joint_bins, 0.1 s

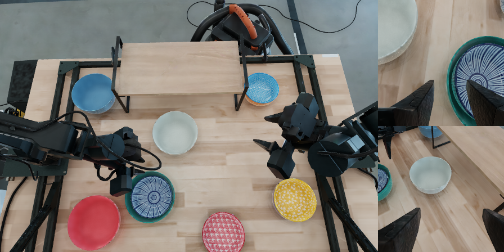R joints 26 70 76 -65 40 46, -18 -175 295, 40 65 -65, 85 -52 0, 59. L joints -11 72 40 -20 0 -19, -60 144 122, -11 -58 -80, -98 -9 20, 31. Camera -199 -1 829, 35 0 -94, -3 -100 -1

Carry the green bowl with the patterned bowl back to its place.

128 128 128 128 128 128 191 127 121 136 113 128 128 224
